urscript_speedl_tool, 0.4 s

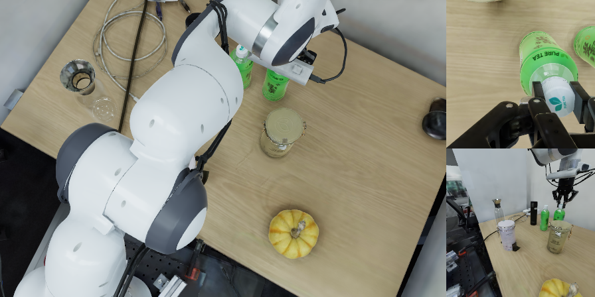R 147 1008 468, -1 100 0, -89 -1 46, 29. Camera 1230, 0 97 24, 100 0 0

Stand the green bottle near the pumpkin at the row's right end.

speedl(in_tool([0.004, -0.001, 0.028, 0.00, 0.00, 0.00]), a=5)
rq_move(254)
